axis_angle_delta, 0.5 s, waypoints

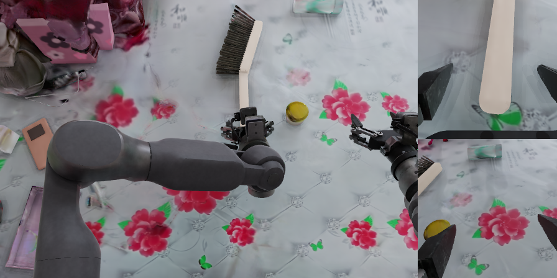R 540 -330 172, 88 5 -47, 6 -100 0, 88. L 614 -40 16, 76 9 -64, 12 -99 0, 87. Camera 154 2 855, 43 6 -90, 3 -100 -6

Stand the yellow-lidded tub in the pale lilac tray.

right position: 0.0 0.0 0.0
left position: -0.6 -2.0 7.1; rotation: 0.02 0.02 -1.00 11.3; gripper: 8.8
